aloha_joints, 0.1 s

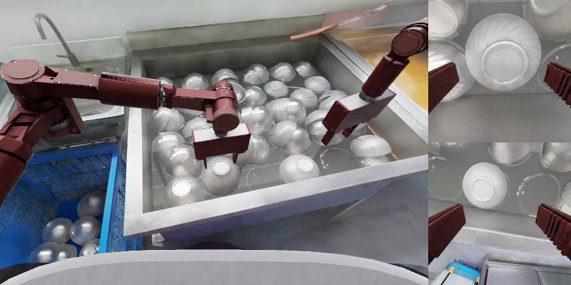R joints -130 -47 -65 108 -60 59 12, 461 -378 86, 0 0 -100, 40 -92 0, 76. L joints -1 94 12 -83 -92 78 -98, 427 -17 -11, 0 -1 -100, 19 -98 1, 92. Base. Camera 63 5 582, 60 0 -80, 0 -100 1
[-0.021, 1.642, 0.207, -1.452, -1.614, 1.357, -1.711, 1.00, -2.268, -0.825, -1.139, 1.881, -1.050, 1.026, 0.217, 0.82, 0.000, 0.000, 0.000]

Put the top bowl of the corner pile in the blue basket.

[-0.027, 1.663, 0.250, -1.433, -1.639, 1.333, -1.741, 1.00, -2.268, -0.825, -1.139, 1.881, -1.050, 1.026, 0.217, 0.82, 0.000, 0.000, 0.000]
